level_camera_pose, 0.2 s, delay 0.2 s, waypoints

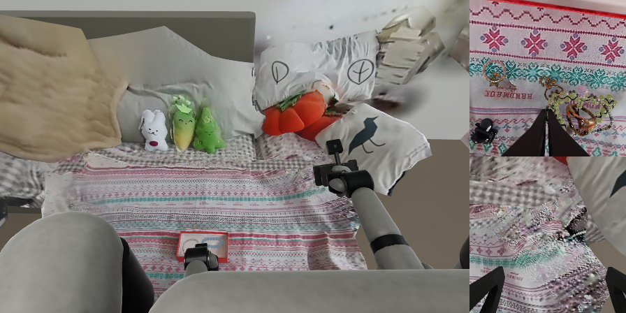R 335 621 528, 13 66 74, 98 -22 2, 89. L -106 873 229, 0 100 1, 99 0 11, 2. Base. Camera 901, 0 72 69, 100 0 0
R584655382513566574598478502089 L474718307500600501599500511002 B500500500

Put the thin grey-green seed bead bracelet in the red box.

L474716307500600500599500510000
